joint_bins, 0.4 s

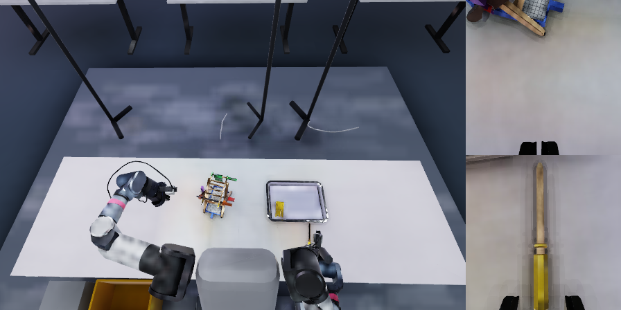R joints 31 -23 -12 -122 -31 42 -89, 154 -393 46, 50 -7 -87, -15 -99 0, 30. L joints -45 87 -33 -82 -67 -74 -3, 357 366 217, 1 -42 -91, -100 -1 0, 0. Camera -103 4 1400, 53 2 -85, 2 -100 -1

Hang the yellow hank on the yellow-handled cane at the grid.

123 129 130 136 130 125 126 170 128 128 128 128 128 128 128 0
